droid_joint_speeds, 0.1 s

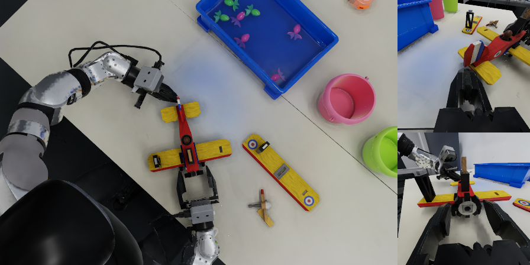R joints 0 -26 32 28 23 -50 31, 198 -52 44, 62 78 -2, 78 -62 -1, 60. L joints -48 43 -72 54 -58 -35 -55, 301 100 36, 26 -87 -41, -96 -29 2, 0. Camera 192 -68 905, 10 8 -99, 65 -76 0

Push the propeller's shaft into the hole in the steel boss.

[0.06, -0.06, -0.01, -0.02, 0.07, -0.05, 0.06, 0.27, -0.02, -0.11, 0.03, 0.26, -0.04, -0.05, -0.16, 1.00]
